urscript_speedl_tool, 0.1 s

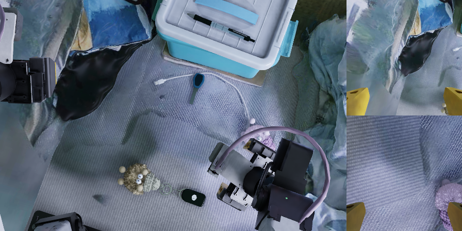R 132 874 92, -28 88 39, 52 -20 83, 81. L -248 635 224, 2 87 49, 100 0 -4, 74. Camera 954, 0 97 23, 100 0 0

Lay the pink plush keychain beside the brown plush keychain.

speedl(in_tool([-0.060, 0.137, 0.065, -0.22, -0.29, 0.28]), a=5) # right
rq_move(33) # right
speedl(in_tool([0.000, 0.000, 0.000, 0.00, 0.00, 0.00]), a=5) # left
rq_move(54) # left
